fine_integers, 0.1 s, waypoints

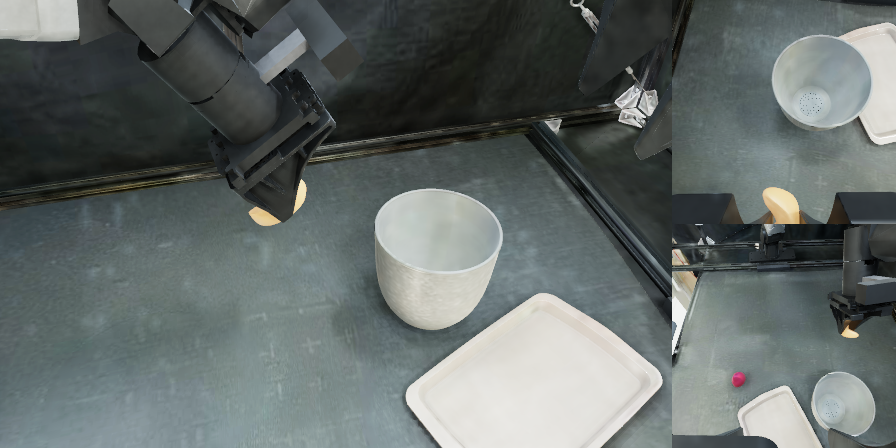R 16 -220 310, 6 78 -62, 100 -6 1, 74. L 169 -6 148, 8 -55 -83, -99 -11 -2, 21. Camera -300 51 537, 73 -18 -66, -24 -97 0
1613,-22047,30982,-17448,-16415,-8510,7385,16919,-641,14832,19995,-18022,6347,2089

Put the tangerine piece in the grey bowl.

1549,-23179,30490,-17768,-16720,-8161,7385,15061,-5927,17330,18847,-17317,7119,1739
